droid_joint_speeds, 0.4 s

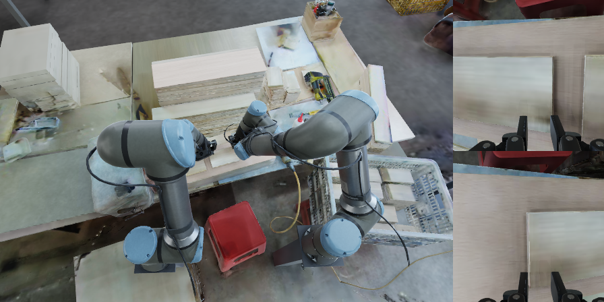R joints -52 -125 -111 -26 105 203, 510 -17 138, -8 29 -96, -26 92 30, 25. L joints -90 -116 -130 -17 73 162, 471 122 138, 8 -29 -95, -27 92 -30, 26. Camera -111 49 1242, 47 -1 -88, -3 -100 0

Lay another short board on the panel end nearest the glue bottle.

[-0.18, -0.40, 0.73, -0.39, 0.03, -0.23, 0.71, 0.03, -0.36, 0.61, -0.24, 0.00, -0.01, 0.71]
